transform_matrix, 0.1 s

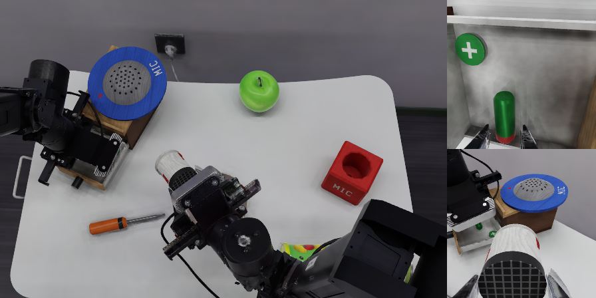R 290 42 147, 79 56 -26, 60 -79 10, 48. L 414 253 30, 23 -9 -97, -89 39 -24, 21. Camera 7 0 865, 43 -2 -90, 0 -100 2
right matrix: 0.147 0.600 0.786 0.290 0.230 -0.794 0.563 0.042 0.962 0.098 -0.255 0.147; gripper: 0.048
left matrix: -0.401 -0.888 0.227 0.414 -0.916 0.390 -0.092 0.253 -0.007 -0.245 -0.970 0.030; gripper: 0.021

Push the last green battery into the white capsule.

right matrix: 0.147 0.600 0.786 0.290 0.230 -0.794 0.563 0.042 0.962 0.098 -0.254 0.147; gripper: 0.038
left matrix: -0.401 -0.888 0.226 0.414 -0.916 0.390 -0.093 0.252 -0.006 -0.245 -0.970 0.028; gripper: 0.022
